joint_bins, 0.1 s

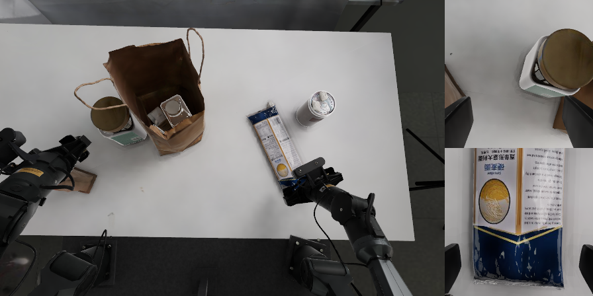R joints 10 76 -25 16 31 -44, 219 -282 51, 27 12 -96, 42 -91 0, 99. L joints -25 63 -61 23 66 -66, 269 273 242, 51 16 -85, 57 -80 19, 70. Camera 194 -42 747, 17 -2 -99, 1 -100 2

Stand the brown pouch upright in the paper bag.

128 128 128 128 128 128 255 133 127 131 130 128 124 180
